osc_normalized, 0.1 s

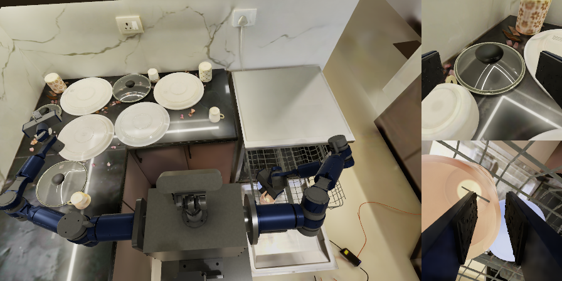R 259 -367 -255, 0 -1 -100, 86 51 -1, 24. L 629 803 102, 75 51 -42, 56 -83 0, 86. Camera -167 -45 1032, 53 -2 -85, -6 -100 -1

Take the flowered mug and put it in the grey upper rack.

[0.000, 0.000, 0.000, 0.000, 0.000, 0.000, 0.06, 0.052, 0.046, -0.054, 0.025, 0.013, -0.010, -1.00]
